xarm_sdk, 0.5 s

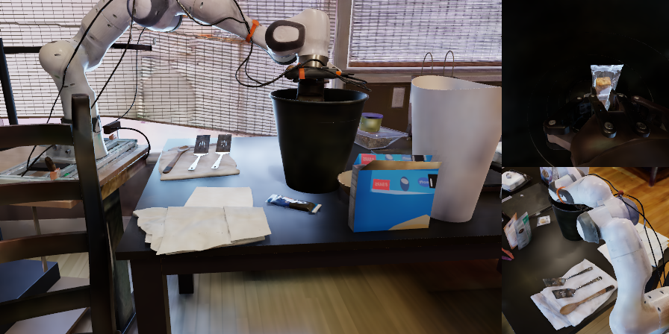R 760 -137 160, -3 -28 -96, -99 13 -1, 27. Camera 743 -1223 430, -13 94 -32, 99 13 0
arm.set_servo_cartesian([760.4, -137.2, 159.5, -179.5, -16.4, -97.7])
arm.set_gripper_position(262)

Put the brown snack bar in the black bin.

arm.set_servo_cartesian([773.9, -135.3, 122.1, -180.1, -17.8, -97.5])
arm.set_gripper_position(0)
